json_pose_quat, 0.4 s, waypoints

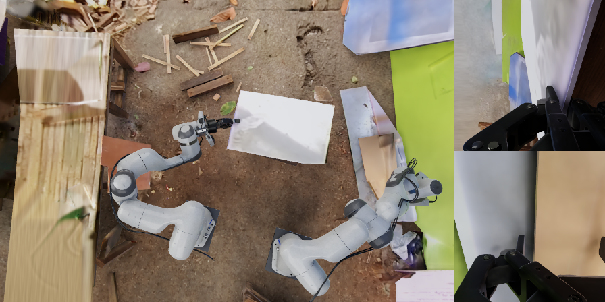R 484 -790 60, -4 5 -100, -29 96 6, 80. L 567 199 320, 46 -89 -4, -8 1 -100, 9. Camera 287 88 1794, 7 8 -99, 28 -96 -6
{"right": {"position": [0.484, -0.790, 0.060], "rotation": [0.018, 0.146, -0.989, -0.030], "gripper": 0.080}, "left": {"position": [0.567, 0.199, 0.320], "rotation": [0.139, -0.193, 0.696, -0.678], "gripper": 0.009}}

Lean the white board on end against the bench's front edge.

{"right": {"position": [0.479, -0.775, 0.060], "rotation": [0.016, 0.146, -0.989, -0.027]}, "left": {"position": [0.572, 0.199, 0.386], "rotation": [0.141, -0.184, 0.714, -0.661], "gripper": 0.000}}
